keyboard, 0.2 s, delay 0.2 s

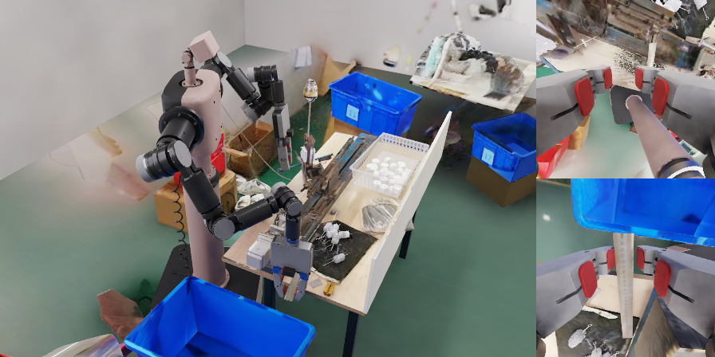R 83 1358 1212, 0 100 0, -94 0 34, 43. L 83 1136 1768, 13 98 -16, -25 -13 -96, 49. Camera 1346, 0 56 83, 100 0 0

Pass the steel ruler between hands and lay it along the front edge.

R> x18 L> z5
